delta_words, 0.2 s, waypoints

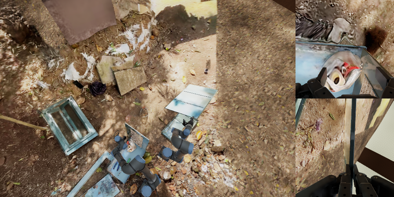R 633 1987 612, 48 42 77, -15 -83 54, 7. L -347 2256 327, 15 99 2, 44 -9 89, 87. Camera 2518, 0 91 41, 100 0 0

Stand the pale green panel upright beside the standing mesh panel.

R right 6 up 18 near 18 tipaway 0 close 7 L right 0 tipaway 0 open 1
